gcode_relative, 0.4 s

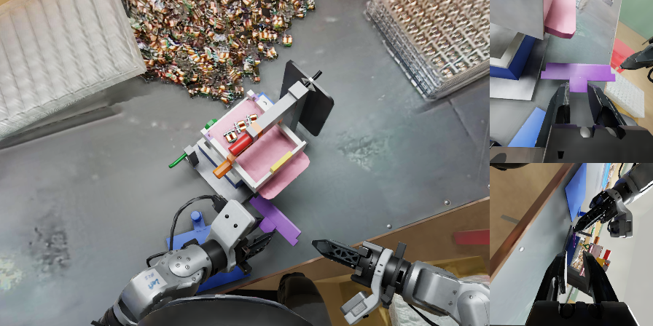R 163 -116 80, 38 83 -41, 1 44 90, 22. L 192 -28 47, 46 -71 -53, -70 -66 28, 26. Camera 107 3 718, 28 0 -96, 2 -100 0

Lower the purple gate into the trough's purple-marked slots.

T1 G91 G1 X-0.2 Y0.4 Z0.4 A0.2 B0.0 C0.1 S22.0
T2 G91 G1 X-0.1 Y0.0 Z-0.1 A0.0 B-0.3 C0.1 S0.0
